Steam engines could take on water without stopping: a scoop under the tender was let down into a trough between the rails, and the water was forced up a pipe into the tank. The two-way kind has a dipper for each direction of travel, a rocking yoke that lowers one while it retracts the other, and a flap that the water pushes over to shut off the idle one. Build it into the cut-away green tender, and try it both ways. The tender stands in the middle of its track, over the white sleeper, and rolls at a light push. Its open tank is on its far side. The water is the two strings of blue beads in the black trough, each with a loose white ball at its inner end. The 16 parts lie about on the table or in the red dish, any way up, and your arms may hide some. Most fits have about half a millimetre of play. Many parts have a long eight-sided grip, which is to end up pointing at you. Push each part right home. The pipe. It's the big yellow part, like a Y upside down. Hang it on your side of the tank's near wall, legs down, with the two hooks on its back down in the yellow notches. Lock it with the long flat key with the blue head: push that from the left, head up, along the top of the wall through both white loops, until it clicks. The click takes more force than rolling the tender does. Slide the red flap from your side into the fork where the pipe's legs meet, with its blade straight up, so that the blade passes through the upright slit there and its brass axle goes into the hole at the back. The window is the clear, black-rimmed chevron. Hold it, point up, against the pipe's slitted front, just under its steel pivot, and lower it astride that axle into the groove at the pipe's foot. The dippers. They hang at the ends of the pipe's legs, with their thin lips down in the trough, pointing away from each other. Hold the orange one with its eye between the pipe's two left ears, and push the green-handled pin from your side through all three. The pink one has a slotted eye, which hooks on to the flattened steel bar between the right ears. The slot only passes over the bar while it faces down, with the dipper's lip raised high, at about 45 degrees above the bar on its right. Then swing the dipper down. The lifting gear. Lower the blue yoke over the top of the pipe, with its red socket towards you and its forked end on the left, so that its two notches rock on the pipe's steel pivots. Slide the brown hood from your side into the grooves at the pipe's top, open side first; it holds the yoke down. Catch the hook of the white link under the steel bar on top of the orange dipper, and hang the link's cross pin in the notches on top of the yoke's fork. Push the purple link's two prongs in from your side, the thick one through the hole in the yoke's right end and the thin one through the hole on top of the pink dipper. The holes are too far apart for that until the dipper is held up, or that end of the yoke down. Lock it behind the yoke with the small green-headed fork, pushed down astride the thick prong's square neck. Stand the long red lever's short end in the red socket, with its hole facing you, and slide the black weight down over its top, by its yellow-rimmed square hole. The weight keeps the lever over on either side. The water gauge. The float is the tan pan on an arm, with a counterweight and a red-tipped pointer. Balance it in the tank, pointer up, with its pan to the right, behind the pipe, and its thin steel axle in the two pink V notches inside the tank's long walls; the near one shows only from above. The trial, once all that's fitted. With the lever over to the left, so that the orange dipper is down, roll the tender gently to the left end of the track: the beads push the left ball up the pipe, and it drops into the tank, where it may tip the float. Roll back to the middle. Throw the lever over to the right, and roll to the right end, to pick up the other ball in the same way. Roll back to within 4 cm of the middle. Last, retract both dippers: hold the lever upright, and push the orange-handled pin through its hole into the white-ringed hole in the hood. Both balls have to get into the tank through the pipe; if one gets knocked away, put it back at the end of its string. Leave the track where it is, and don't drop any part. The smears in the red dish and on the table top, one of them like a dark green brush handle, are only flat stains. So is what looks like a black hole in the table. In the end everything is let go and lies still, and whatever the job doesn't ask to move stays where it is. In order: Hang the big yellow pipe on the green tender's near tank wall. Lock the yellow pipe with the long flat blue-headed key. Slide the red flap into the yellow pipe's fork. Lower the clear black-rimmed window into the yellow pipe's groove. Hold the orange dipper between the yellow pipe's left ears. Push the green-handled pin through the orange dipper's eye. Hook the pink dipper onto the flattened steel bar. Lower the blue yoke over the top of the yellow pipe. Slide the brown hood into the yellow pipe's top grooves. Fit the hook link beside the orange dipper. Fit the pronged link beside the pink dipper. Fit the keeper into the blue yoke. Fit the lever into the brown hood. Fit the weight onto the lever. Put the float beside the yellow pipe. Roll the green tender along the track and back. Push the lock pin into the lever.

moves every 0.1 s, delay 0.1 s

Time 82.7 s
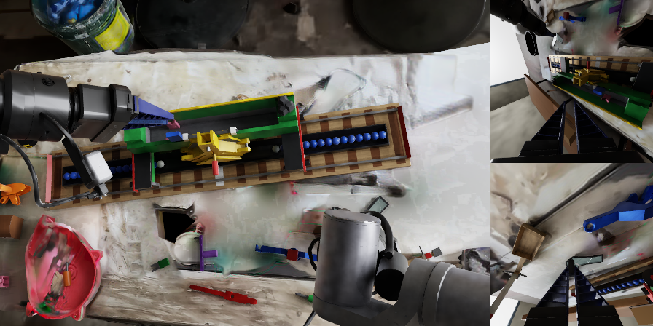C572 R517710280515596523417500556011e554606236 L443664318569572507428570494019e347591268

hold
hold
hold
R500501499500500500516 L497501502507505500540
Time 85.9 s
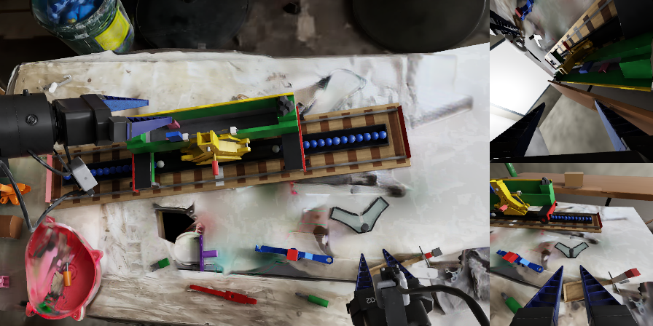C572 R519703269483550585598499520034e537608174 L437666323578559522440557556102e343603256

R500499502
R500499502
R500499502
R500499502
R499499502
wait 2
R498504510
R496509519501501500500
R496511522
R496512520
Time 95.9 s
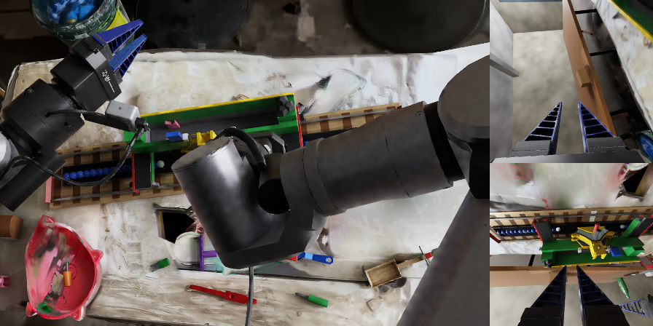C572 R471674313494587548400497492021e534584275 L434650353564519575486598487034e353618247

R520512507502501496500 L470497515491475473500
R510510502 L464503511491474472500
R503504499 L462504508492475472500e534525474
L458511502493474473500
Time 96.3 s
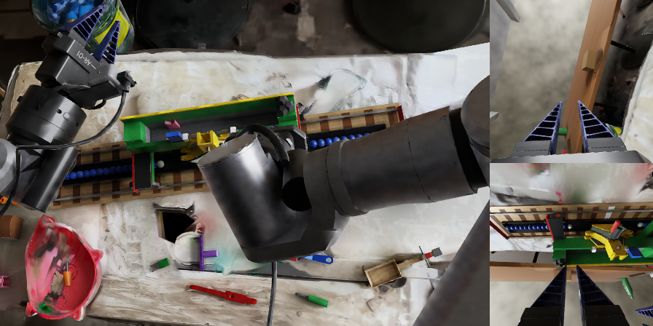C572 R478676316497586551400501493021e538583273 L420649360538510592532592476034e362627238

L455513499494473473500
L454518492494473472500e533513479
L452520487495473473500e526508484
L454523481496473475500
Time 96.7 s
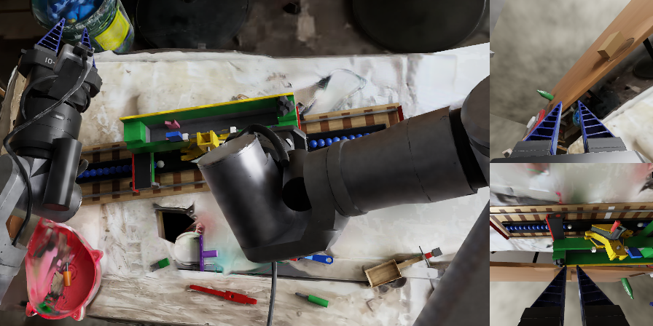C572 R478677316497586551400501493021e538583273 L401654359503512599572568489034e377635228

L456525476497472475500
L458528470497472477500
Re502504497 L459528466498472478500e510501491
Re502504497 L463528462499473480500e502500493
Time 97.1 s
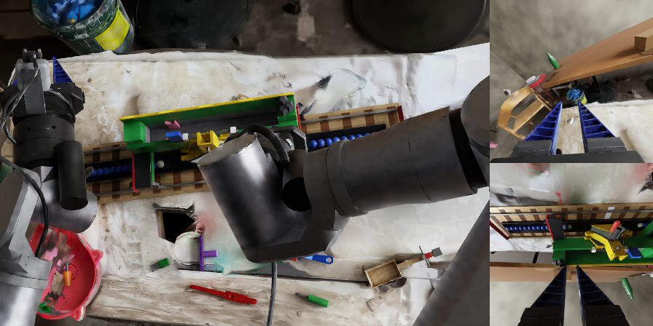C572 R478677315497586550400501493021e538583273 L382665349469522592590538521034e390637221

L469525461499475484500
R501499502 L474527456500474483500
R501499502 L475525453501474484500e500500494
R501499502 L481525451500475487500e498500495
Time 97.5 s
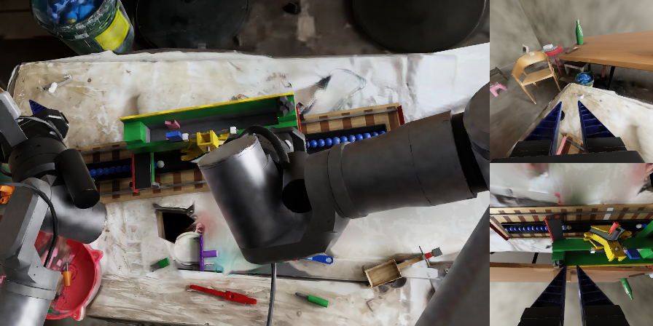C572 R477677315497586550400501493021e538584273 L367676333442534574581515556034e392637219

L482522451500475489500
L486521450500476490500
L490521449500476491500e499500496
L493520457500480493500e497500498
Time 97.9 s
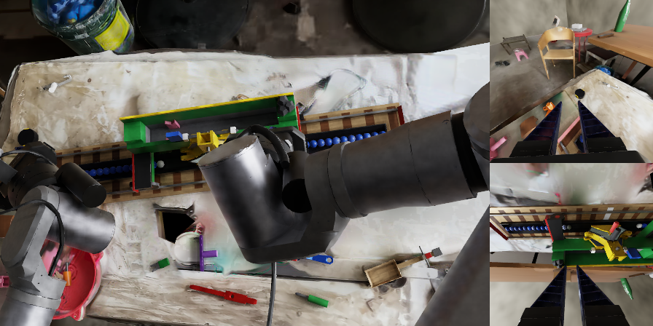C572 R477677315497586550400501493021e538584273 L358685312425545549556503583034e392637217

L491518466500485495500
L491519481500491497500
L491522490499495498500e486500508
L497513498e486500508
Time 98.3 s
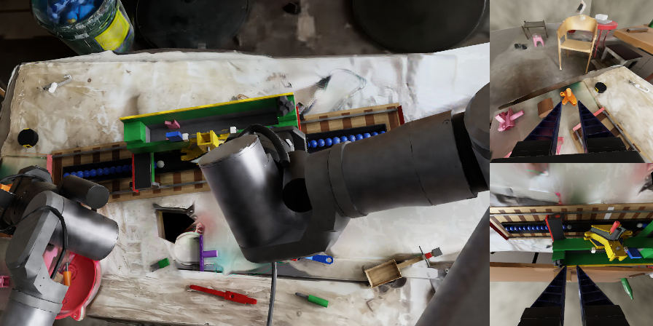C572 R478677316497586550400501493021e538584273 L354693300421550534539500592034e391637217

L498500502
L502500501
hold
hold
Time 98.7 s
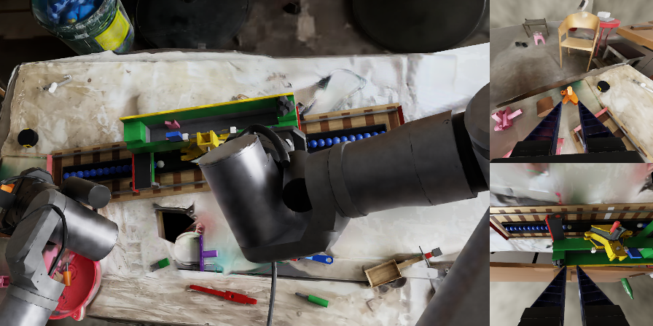C572 R478677316497586550400501493021e538584273 L353694300420550533538500592034e388637219

L496503502
L491506503
L487507504
L491505503e478498509
L491505504e474497510
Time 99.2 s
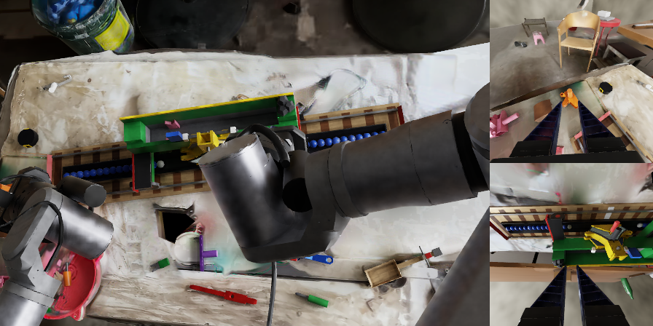C572 R478677316497586550400501493021e538584273 L350697301421551533538500592034e386636220

L490504506501502501500
L490506505
L492505502
L491505503e485496509
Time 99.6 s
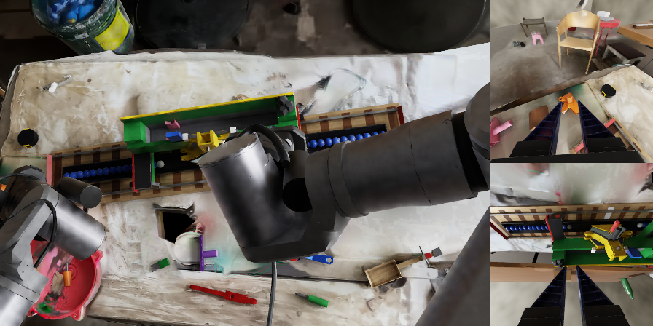C572 R478677316497586550400501493021e538584273 L346699303421550534539499592034e379635224

L490506504e483496511
L493502504
L498503502
L497503502
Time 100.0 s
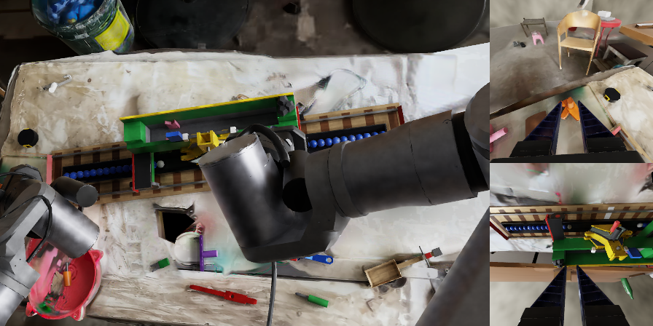C572 R478677316497586550400501493021e538584273 L343701304421550534539499592034e375634227

L498501502500500500466
L499500501500500500466e495498503
L500500500500500499481e495498502
L500500500500500500489
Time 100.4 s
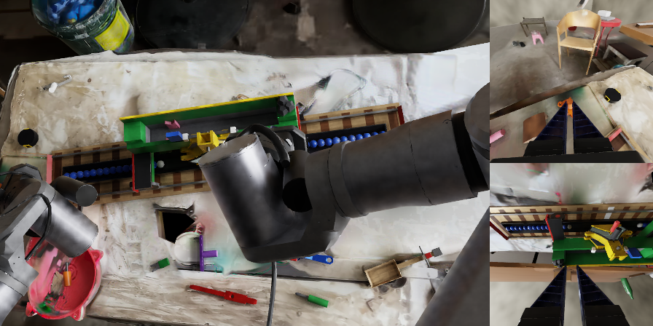C572 R478677316497586550400501493021e538584273 L342702305421551534539499592011e374634228

L500500500500500500489
L500500500500500500489
L501494500
L501488500
L500486499
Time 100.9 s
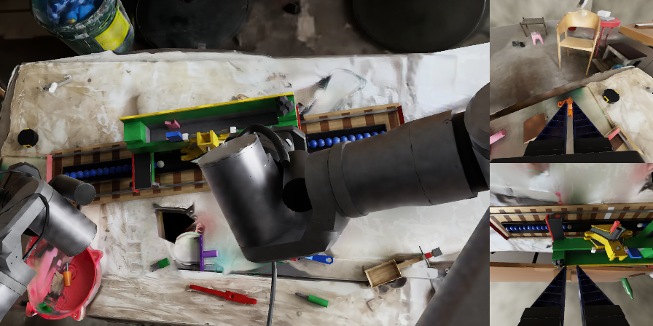C572 R478677316497586550400501493021e538584273 L342700305421551534539499592011e373634227

L499487499
L499487499
L499486498
L500486499e491497498
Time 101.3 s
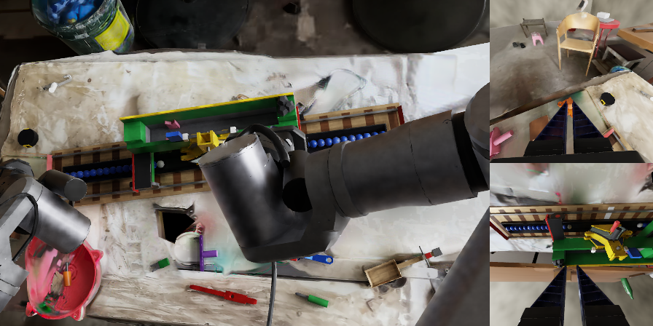C572 R478677316497586550400501493021e538584273 L342694305421551534539499592011e371633226

L500488499e493498499
L501493501
L500498500
L499500498
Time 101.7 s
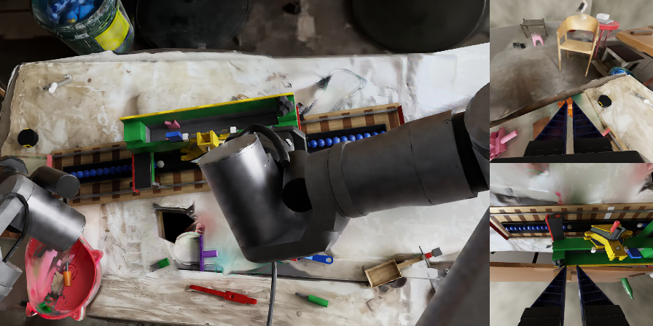C572 R478677316497586550400501493021e538584273 L342690306421551535539499592011e369633226

L499500498
hold
hold
hold
R508505499500491500513
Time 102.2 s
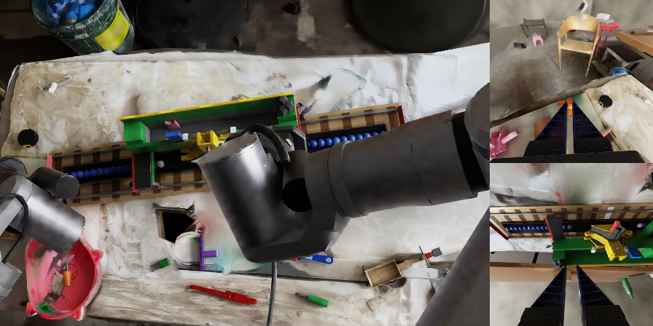C572 R478677316497586550400501493021e539584272 L342690305421551534539499592011e369633226

R516509498500482500513
R527515489500477499507
R528517482499472500500e541492465
R531519468499472499500e541496458
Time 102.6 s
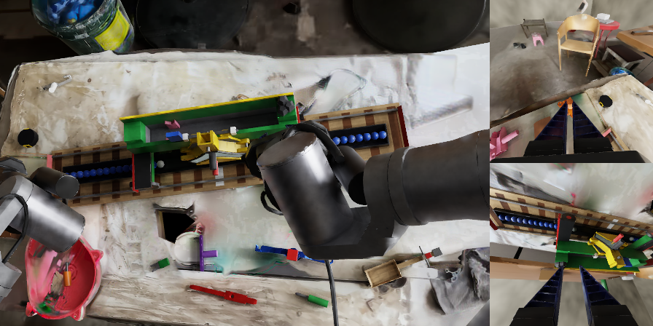C572 R484680314482586548407501463034e549579265 L342690305421551534539499592011e369633226

R530516461500475500500
R523515454498479500500
R522513455499483499500
R516511452499484500500e520504461
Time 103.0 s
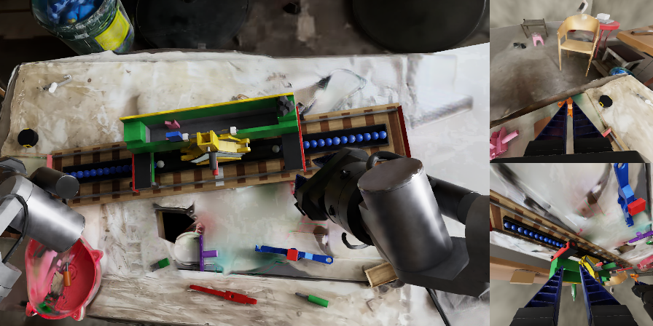C572 R494686298467586539427502432034e562577249 L342690305421551534539499592011e369633226

R514509451499486501500
R512507450499487501500
R513508448499487500500
R512507447499487501500
